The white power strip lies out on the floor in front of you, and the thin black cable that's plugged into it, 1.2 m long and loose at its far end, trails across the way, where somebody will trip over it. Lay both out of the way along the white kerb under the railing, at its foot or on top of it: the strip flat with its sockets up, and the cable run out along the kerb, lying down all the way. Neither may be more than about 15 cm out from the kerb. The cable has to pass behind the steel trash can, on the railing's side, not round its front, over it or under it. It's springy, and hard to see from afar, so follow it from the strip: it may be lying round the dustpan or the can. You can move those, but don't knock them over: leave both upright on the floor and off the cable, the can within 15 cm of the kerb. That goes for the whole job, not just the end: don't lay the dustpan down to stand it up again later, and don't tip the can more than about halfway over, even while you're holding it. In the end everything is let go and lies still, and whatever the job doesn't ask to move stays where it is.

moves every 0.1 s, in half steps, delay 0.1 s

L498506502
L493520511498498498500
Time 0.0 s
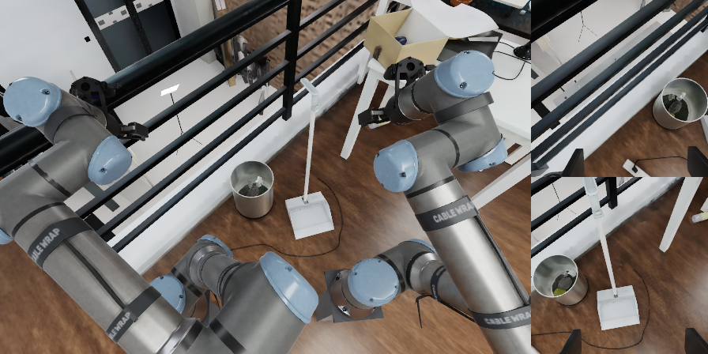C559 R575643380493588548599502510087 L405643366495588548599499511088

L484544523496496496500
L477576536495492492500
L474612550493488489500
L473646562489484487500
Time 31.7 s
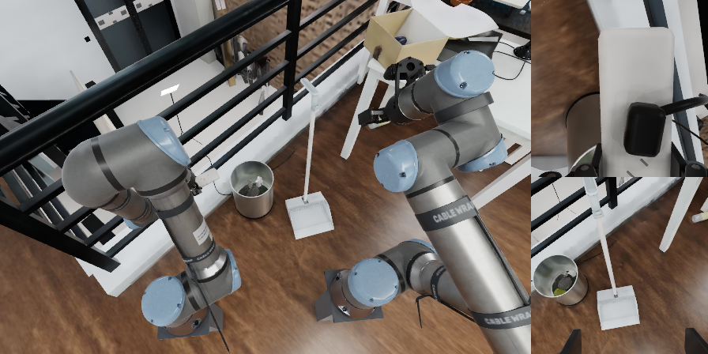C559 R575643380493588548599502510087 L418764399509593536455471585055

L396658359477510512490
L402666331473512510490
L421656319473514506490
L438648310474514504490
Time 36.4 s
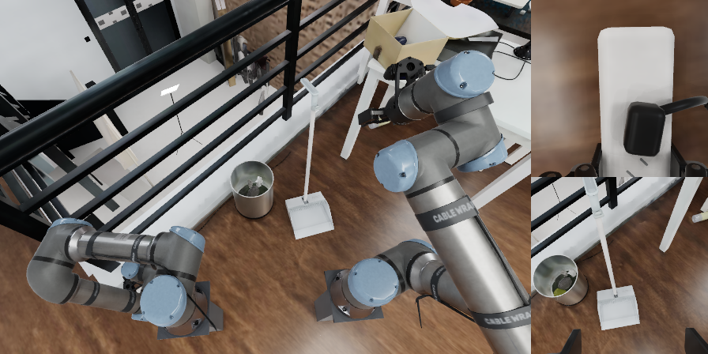C559 R575643380493588548599502510087 L353875315501600501439500579055

L482520498500492500490
L484518499500492500490
L484518499500492500490
L486516499500494500490
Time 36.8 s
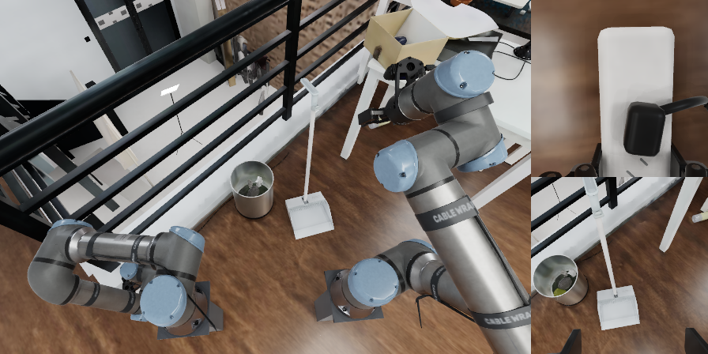C559 R575643380493588548599502510087 L350877315501600501436500577055

L488514499500494500490
L488512499
L490512499500494500490
L490510499
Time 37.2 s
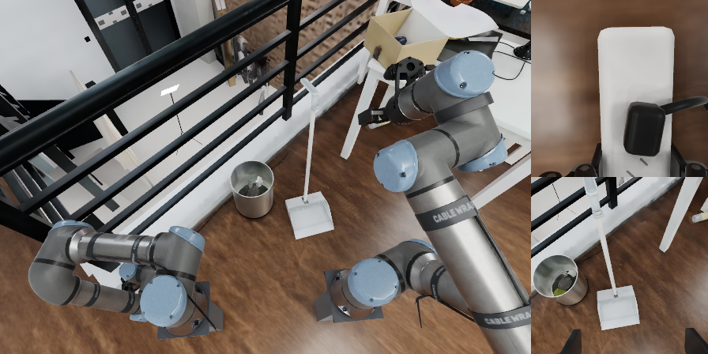C559 R575643380493588548599502510087 L349879315501600501434500575055

L492510499
L492508497
L494508497500496500490
L494506499
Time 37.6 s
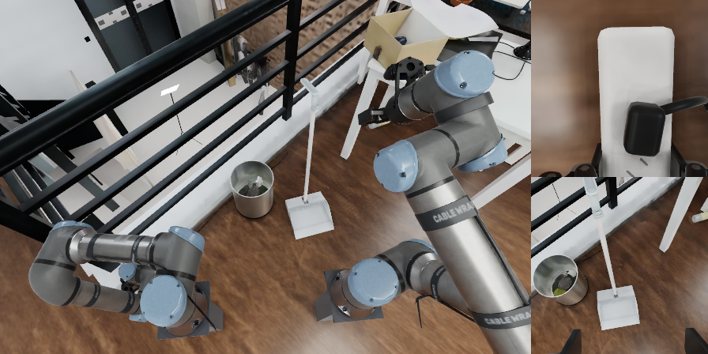C559 R575643380493588548599502510087 L348880315501600501433500574055

L494506499
L494506499
L494506499500496500490
L494506499
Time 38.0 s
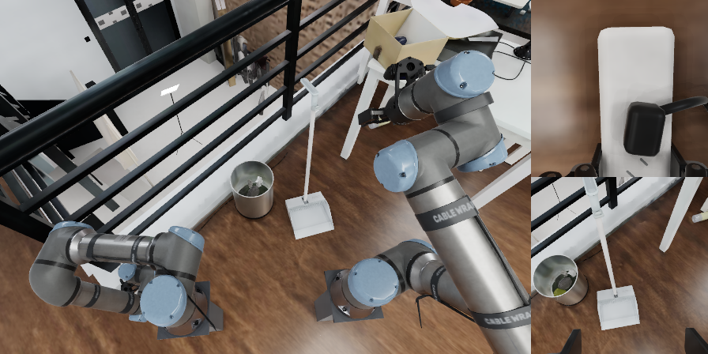C559 R575643380493588548599502510087 L347880315501600501432500573055

L494506499
L496506500
L496506500
L496506500502498500490
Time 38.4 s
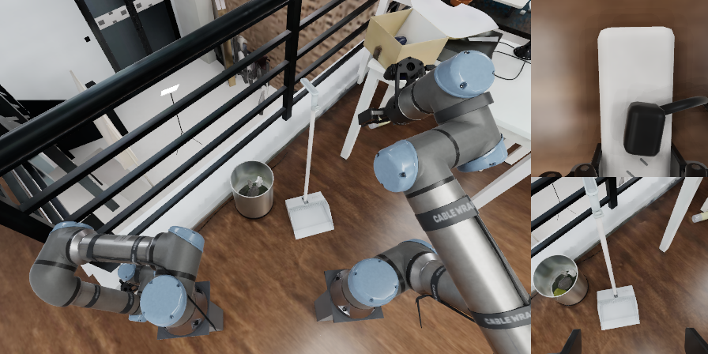C559 R575643380493588548599502510087 L346881315501600501431500573055

L496506500
L498504500
hold
hold
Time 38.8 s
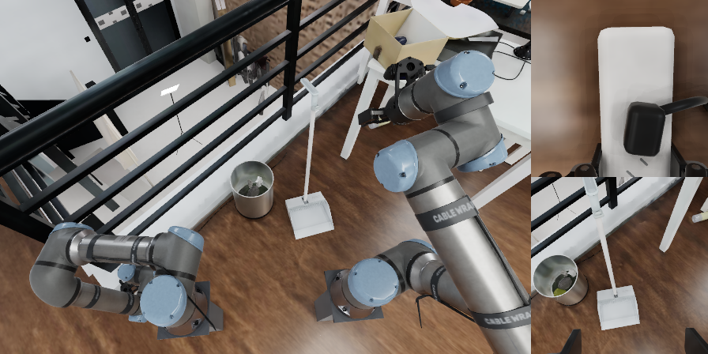C559 R575643380493588548599502510087 L346882315501600501431500572055

L500500500500500500520
L500500500500500500520
L500500500500500500520
L500500500500500500520
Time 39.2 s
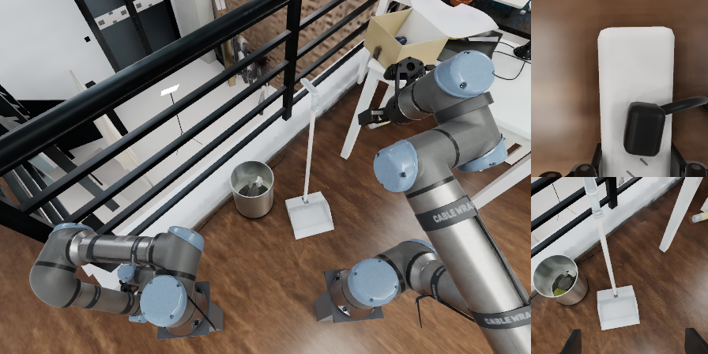C559 R575643380493588548599502510087 L346882315501600501431500572055

L500500500500500500520
hold
hold
hold
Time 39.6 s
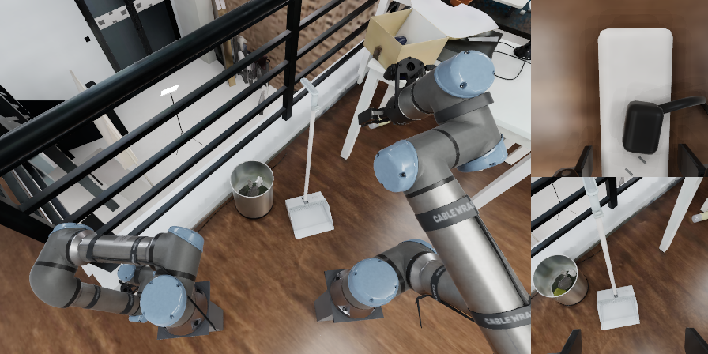C559 R575643380493588548599502510087 L346882315501600501431500572075

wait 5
L500484500
L500468500
L502428498
L500392496
L509362487
L520344478
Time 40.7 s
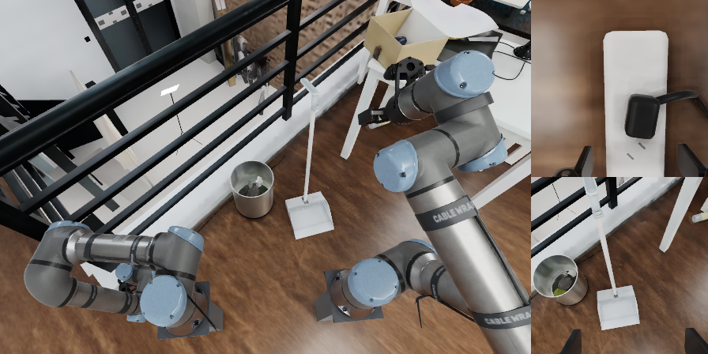C559 R575643380493588548599502510087 L346875314501600501431500572075

L531336469
L539336461
L537360465
L531384469
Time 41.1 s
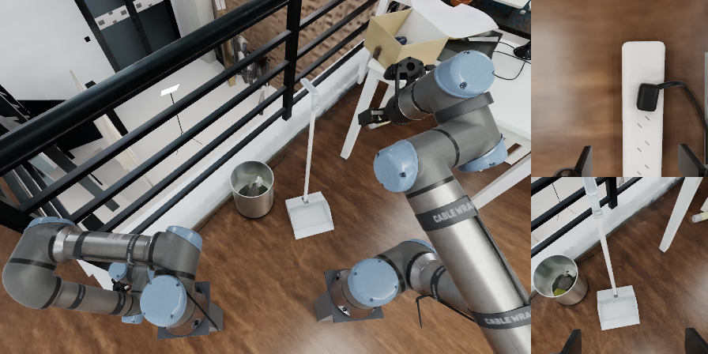C559 R575643380493588548599502510087 L350857311501600501431500572075

L522422480
L511452487
L505474492
L500486496
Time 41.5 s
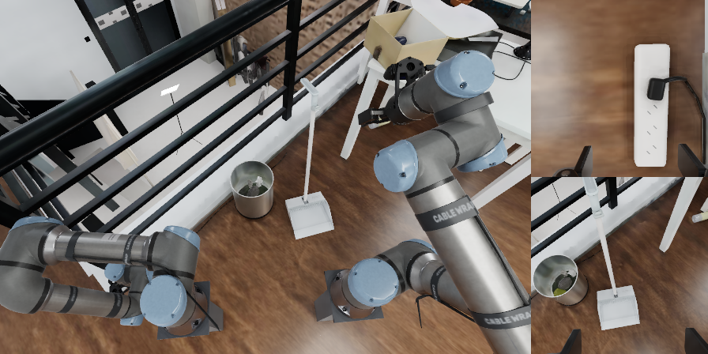C559 R575643380493588548599502510087 L353846308501600501431500572075

L498492498
L498494500
L498496500
hold
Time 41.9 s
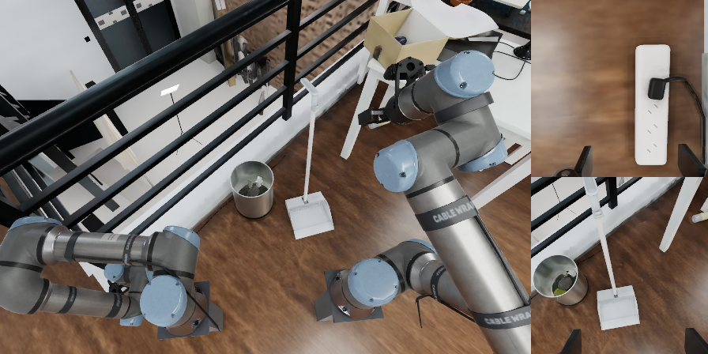C559 R575643380493588548599502510087 L353845308501600501431500572075

hold
hold
hold
hold
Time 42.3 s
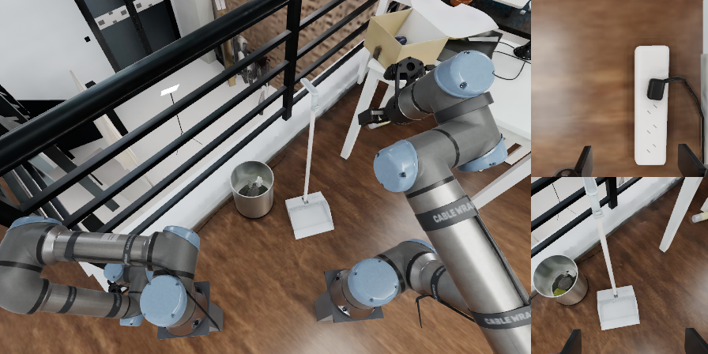C559 R575643380493588548599502510087 L353844308501600501431500572075

hold
hold
hold
hold
